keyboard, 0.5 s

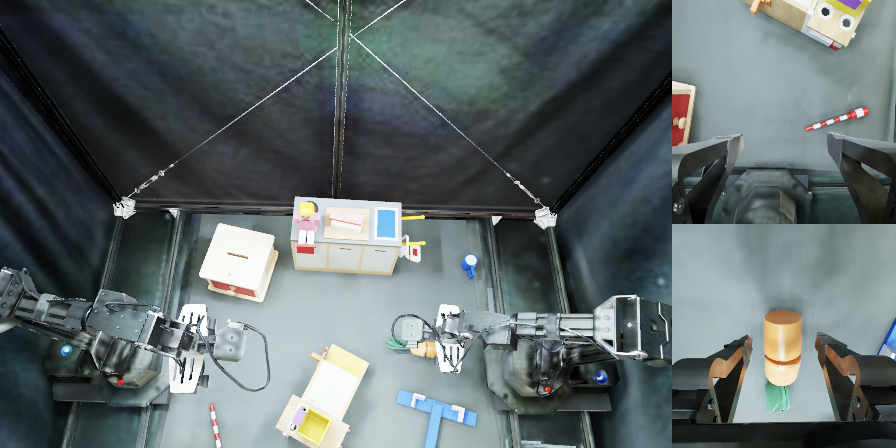R 277 1193 253, -7 100 0, -10 0 -99, 52. L -218 957 182, 25 97 -1, -2 -1 -100, 65. Camera 1245, 2 90 44, 100 -2 0

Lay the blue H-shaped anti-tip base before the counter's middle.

R> a7 r16 s48 i1 q20 l1
